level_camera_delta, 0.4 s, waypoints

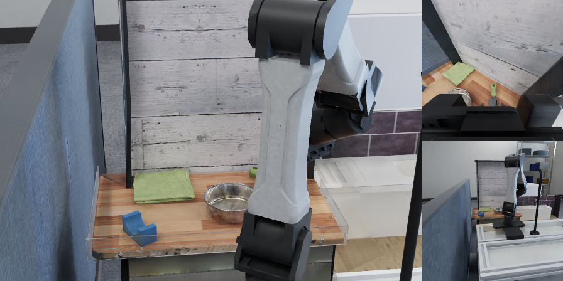R 131 517 1050, -57 50 66, 76 1 65, 41. Camera 582, 0 41 91, 100 0 0

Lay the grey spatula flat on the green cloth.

R472538540500502498501
